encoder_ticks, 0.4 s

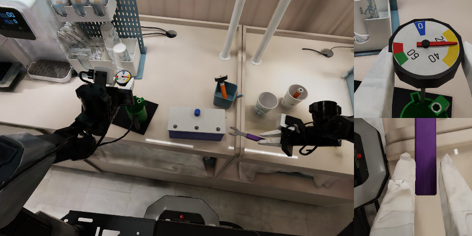R joints -4 116 -67 29 46 -78, 351 -229 107, 16 70 -70, 97 -23 -2, 16. L joints -17 100 -42 -44 12 -6, 442 233 246, 95 -7 -31, -6 -100 4, 50. Camera 69 30 762, 45 4 -89, 10 -100 0
2000,3373,1291,2375,2570,1160,16,1854,3182,1570,1547,2189,1980,50

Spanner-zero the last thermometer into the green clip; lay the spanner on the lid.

2000,3373,1291,2375,2570,1160,0,1841,3199,1581,1515,2200,1978,8
